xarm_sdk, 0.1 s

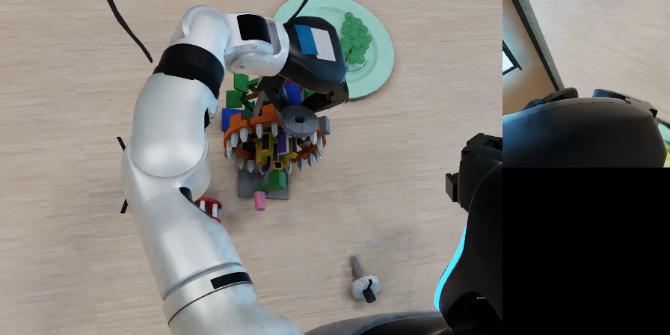R 259 -246 182, 47 -62 -63, 5 73 -68, 17, tips -33 73 132, -33 96 124, -59 42 53. L 337 32 206, -13 0 -99, -8 -100 1, 17, tips 24 72 117, 24 97 119, 54 44 49. Camera 6 210 728, 41 -20 -89, -6 -98 19
right.set_servo_cartesian([259.0, -245.9, 182.4, -133.1, 22.0, -162.1])
right.set_gripper_position(153)
right.move_thumb(-32.9, 73.0, 131.7)
right.move_index(-33.2, 95.7, 124.4)
right.move_middle(-59.2, 42.2, 53.2)
left.set_servo_cartesian([337.1, 31.7, 205.8, 179.2, 7.6, -4.6])
left.set_gripper_position(150)
left.move_thumb(24.0, 71.7, 117.3)
left.move_index(24.3, 96.5, 119.4)
left.move_middle(54.4, 44.3, 48.7)

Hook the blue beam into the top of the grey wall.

right.set_servo_cartesian([259.0, -246.1, 182.6, -133.2, 22.0, -162.1])
right.set_gripper_position(210)
right.move_thumb(-32.8, 73.6, 131.6)
left.set_servo_cartesian([334.8, 30.8, 198.8, 180.7, 0.2, -4.6])
left.set_gripper_position(0)
left.move_thumb(24.1, 71.4, 117.3)
left.move_index(24.4, 97.0, 119.5)
